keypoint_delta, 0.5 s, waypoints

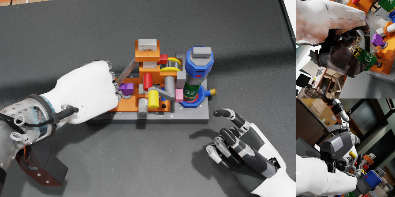R 106 580 206, -69 -68 25, -13 46 88, 32, tips 10 82 183, 0 128 183, -11 82 116, -28 85 117, -46 87 119. L -98 692 300, -11 86 49, -96 3 -26, 22, tips 6 -83 183, -4 -123 179, -16 -83 118, -33 -83 117, -51 -87 118. Camera 769, 0 92 39, 100 0 0

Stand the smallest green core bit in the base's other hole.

R500500500501497495499503505t500500500i500499500 L500504499520500505479501494t500500500i500500500
